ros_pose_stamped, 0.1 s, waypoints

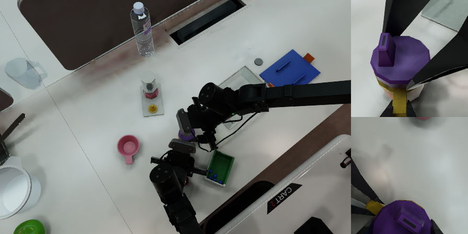R 369 128 60, 20 61 -77, 95 -30 1, 52. L 341 165 36, 58 -65 -50, -75 -66 0, 12. Camera 206 291 772, 30 -21 -93, -57 -82 0
right_pose: {position: {x: 0.3686, y: 0.1285, z: 0.0603}, orientation: {x: -0.758, y: -0.557, z: -0.274, w: 0.198}}
right_gripper: {position: 0.0518}
left_pose: {position: {x: 0.3408, y: 0.1650, z: 0.0360}, orientation: {x: 0.789, y: -0.355, z: 0.458, w: 0.205}}
left_gripper: {position: 0.0115}

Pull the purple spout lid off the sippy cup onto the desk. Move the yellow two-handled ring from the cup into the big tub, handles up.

right_pose: {position: {x: 0.3684, y: 0.1281, z: 0.0603}, orientation: {x: -0.757, y: -0.559, z: -0.275, w: 0.198}}
right_gripper: {position: 0.0376}
left_pose: {position: {x: 0.3399, y: 0.1648, z: 0.0358}, orientation: {x: 0.787, y: -0.359, z: 0.456, w: 0.207}}
left_gripper: {position: 0.0000}
